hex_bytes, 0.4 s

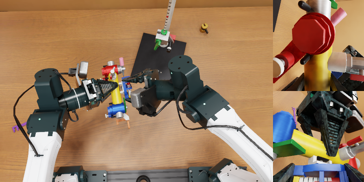R -24 637 220, -92 37 14, -14 -64 75, 60. L -66 647 230, 89 24 38, 25 -97 1, 28. Camera 928, 0 95 32, 100 0 0

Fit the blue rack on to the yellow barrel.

7FF8328009B780EAEBCCD7FB7FF7FF7F880680DFFF
